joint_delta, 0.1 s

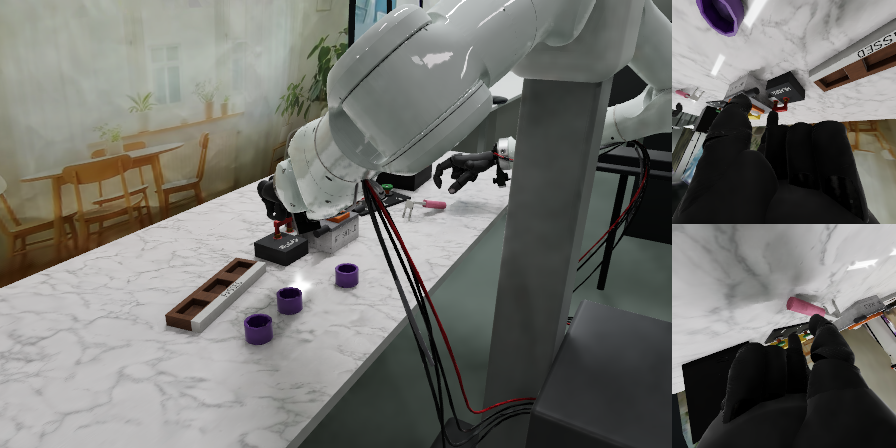R joints -133 -65 107 -99 -42 -27 -7, 293 -315 55, 36 79 -50, -91 41 0, 30, tips 2 -118 200, 2 -159 199, -9 -122 125, 3 -126 100, 12 -121 79. L joints 77 -16 -37 -113 25 2 10, 379 175 127, -3 -64 -76, 100 -5 0, 35, tips -25 117 220, -20 160 201, -22 125 120, -8 126 111, 4 126 102. Camera -162 904 496, 50 -77 -39, -84 -54 -1

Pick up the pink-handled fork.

R514495487517487498488503t501499500i500501500 L500500500500500500500499t500500500
